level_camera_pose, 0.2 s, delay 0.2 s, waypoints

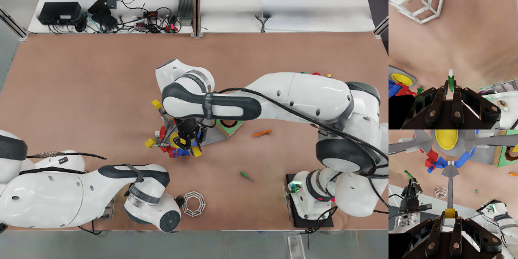R 4 772 196, 26 78 -57, 89 4 45, 26. L -195 978 77, -32 87 36, -67 6 -74, 14. Camera 1058, 0 94 34, 100 0 0
R501693299526578443589504545026 L451744269468587536433506426014

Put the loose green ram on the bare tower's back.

R501693299526578443589503545000 L460736266477589539448522417001
